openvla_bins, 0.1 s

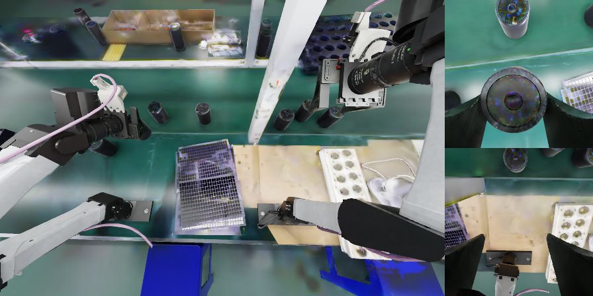R 281 -109 388, 0 -8 100, 100 1 0, 87. L -318 -76 534, 10 -40 91, 99 14 -5, 65. Camera 618, -2 -37 -93

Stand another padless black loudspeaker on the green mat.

128 128 128 128 128 128 255 115 134 131 128 124 117 140
